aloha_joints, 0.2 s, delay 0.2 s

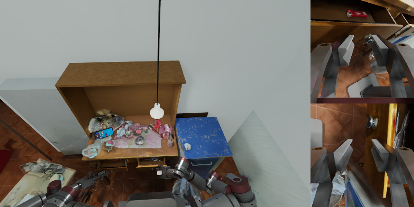R joints 129 -90 -123 -98 20 99 -38, 308 -57 -48, 35 32 -88, 92 4 38, 32. L joints 120 40 -72 -101 -149 10 80, 316 375 -37, 55 -64 -54, -41 -77 49, 30. Camera -90 -4 1200, 68 -4 -73, -5 -100 1
[2.090, 0.696, -1.264, -1.768, -2.599, 0.178, 1.393, 0.36, 2.259, -1.573, -2.147, -1.711, 0.352, 1.722, -0.656, 0.38]

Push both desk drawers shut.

[1.978, 0.649, -1.196, -1.734, -2.616, 0.163, 1.342, 0.37, 2.261, -1.568, -2.191, -1.683, 0.277, 1.646, -0.636, 0.39]
